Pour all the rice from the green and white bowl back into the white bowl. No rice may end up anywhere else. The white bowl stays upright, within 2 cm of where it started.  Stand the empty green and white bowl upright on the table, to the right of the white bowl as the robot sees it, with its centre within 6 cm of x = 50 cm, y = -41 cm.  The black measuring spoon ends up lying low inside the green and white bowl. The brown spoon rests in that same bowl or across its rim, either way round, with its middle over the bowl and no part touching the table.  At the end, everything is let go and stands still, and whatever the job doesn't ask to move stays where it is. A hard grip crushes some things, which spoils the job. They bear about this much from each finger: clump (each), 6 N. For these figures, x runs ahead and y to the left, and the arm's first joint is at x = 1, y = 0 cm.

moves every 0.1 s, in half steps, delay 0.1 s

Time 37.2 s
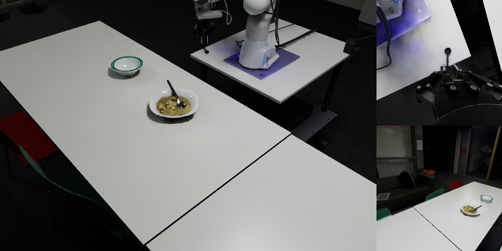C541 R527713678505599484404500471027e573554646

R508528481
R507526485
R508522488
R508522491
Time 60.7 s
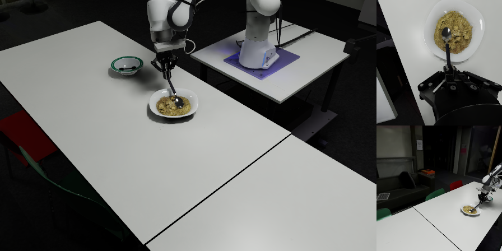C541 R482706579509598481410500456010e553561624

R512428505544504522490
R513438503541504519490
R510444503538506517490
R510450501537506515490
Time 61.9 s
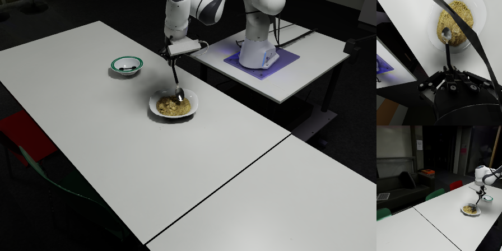C541 R487684572488595528410501457010e569556620

R489450507508502506490
R492466506506502505490
R493478505506502502490
R495484503506502502490
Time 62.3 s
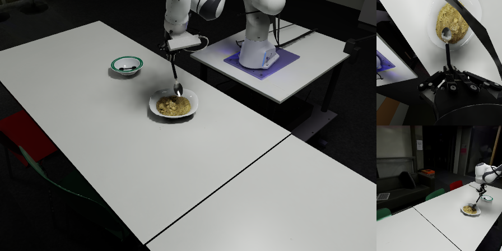C541 R487679573486595529409500458010e572555622

R495486503
R493488502
R494488500
R494488500
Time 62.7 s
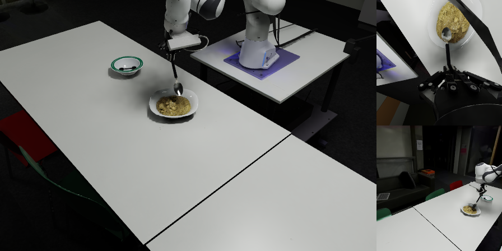C541 R487678573487595530409500458010e572555622

R493492502
R495496503
R495500503
R497502503
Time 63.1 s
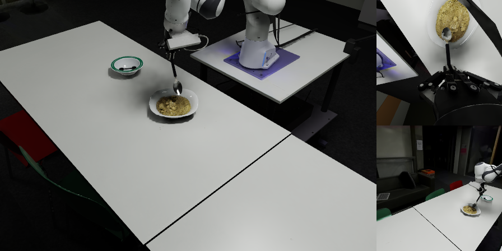C541 R486677573486594531409500458010e573555622

hold
hold
hold
hold
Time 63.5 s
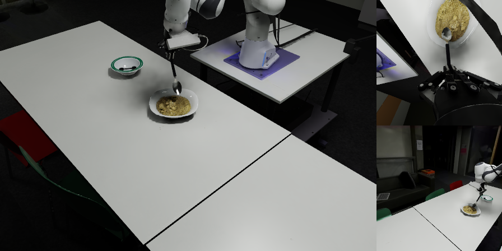C541 R486676573486594532409500459010e572555622

hold
R496504505
R491504511496500499490
R479506524494500498490
R469508537490502497490
R457512550484500494490
R451516561481502492490
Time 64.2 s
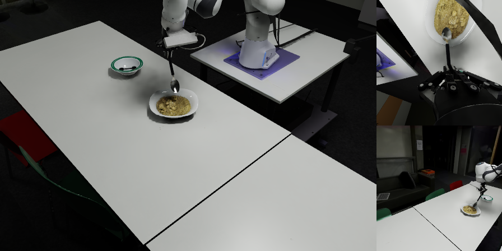C541 R483676577486594531408500460010e572555622

R449518567479502490490
R447518565477502491490
R448520561477502491490
R448522561475502492490
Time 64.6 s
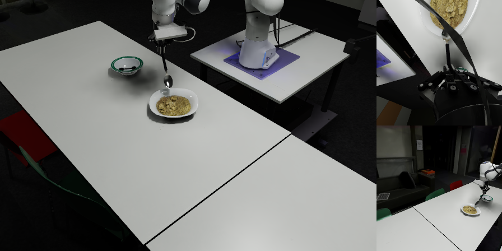C541 R475678588491597524407500463010e570555625

R447524560475502492490
R445526558475502492490
R441528557475502495490
R439528556475502495490
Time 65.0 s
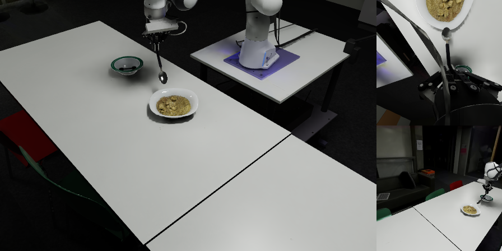C541 R468680599495599515406501466010e566555627

R436530556475502495490
R435530558475502495490
R432530558474502496490
R431530560474504496490
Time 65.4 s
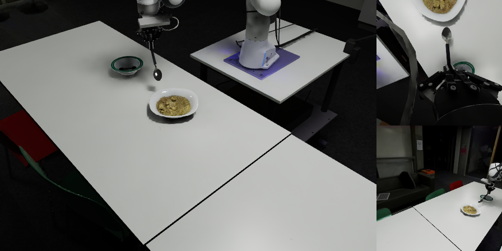C541 R461684609499600505405501468010e560557629

R430530561474504496490
R428530563476504498490
R428530563477502496490
R431530562475502495490
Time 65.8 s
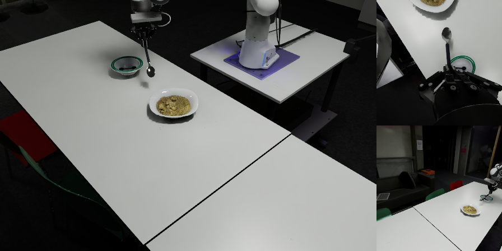C541 R452688619501600494404499471010e552560632

R433530561477502493490
R431528562477504493490
R431528562477504493490
R431528562475504495490
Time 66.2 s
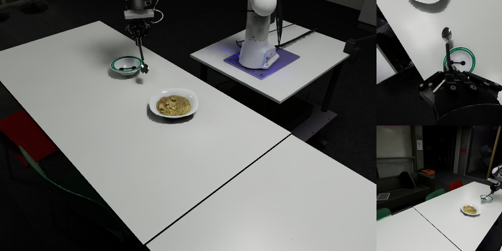C541 R445691630504599484403500474010e544565636

R430530564475504495490
R430530564475504495490
R430532561477502496490
R430534558478502495490
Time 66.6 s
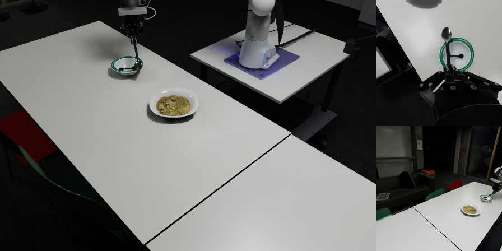C541 R437695640507596474403500477010e535572642

R431540554481502497490
R433542548483502499490
R446534530489500501490
R452534522492500501490
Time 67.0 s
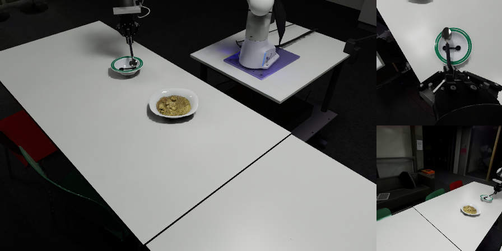C541 R430700649508594467402501479010e527581648

R457532516492500501490
R464526511492500501490
R470528511493500502490
R474528509493498502490
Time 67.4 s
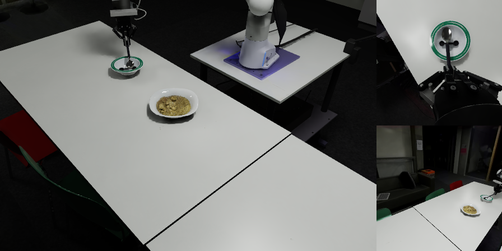C541 R425705653509593465402502480010e523587651

R479526506493498502490
R483520501495498503490
R486518498
R487518497
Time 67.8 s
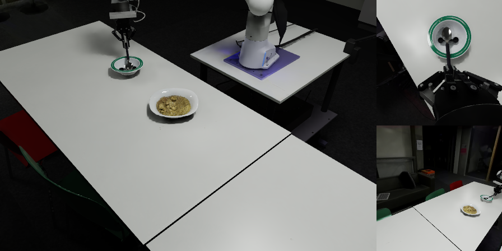C541 R424708654509593464402502480010e521590652

R487518497
R487516497
R487516497
R484514497
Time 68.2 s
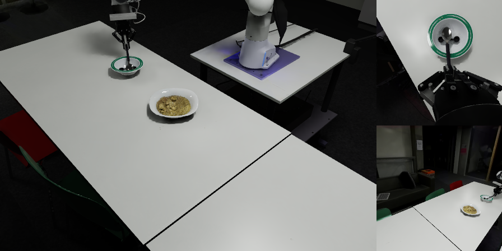C541 R424710654510593464402502479010e520592652

R484512497
R484508497
R484506497
R484504497
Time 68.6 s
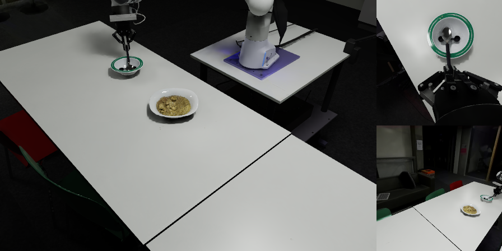C541 R424711654510593463402503479010e520592652

R484504497
R487504500
R492506501
R496504502
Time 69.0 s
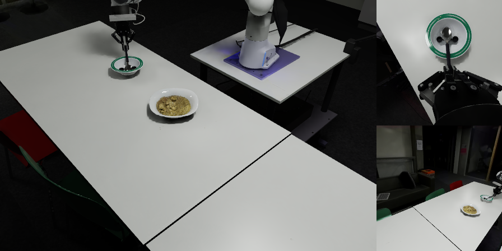C541 R423712654508592462402500479010e519593652

hold
hold
hold
R502500501501500498540
